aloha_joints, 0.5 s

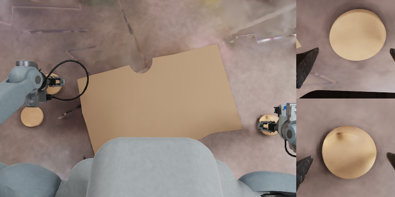R joints -75 21 -12 86 79 -22 12, 240 -468 32, 21 -1 -98, -1 -100 0, 101. L joints 30 -33 47 -75 88 -31 20, 404 387 35, 21 -1 -98, 3 100 -1, 100. Camera 71 5 1438, 19 0 -98, 0 -100 0
[0.531, -0.573, 0.827, -1.312, 1.528, -0.537, 0.349, 0.98, -1.308, 0.373, -0.208, 1.510, 1.378, -0.391, 0.209, 1.00]

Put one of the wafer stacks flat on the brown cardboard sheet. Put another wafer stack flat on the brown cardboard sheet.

[0.528, -0.612, 0.864, -1.237, 1.538, -0.512, 0.316, 0.74, -1.284, 0.422, -0.225, 1.448, 1.342, -0.388, 0.187, 0.74]
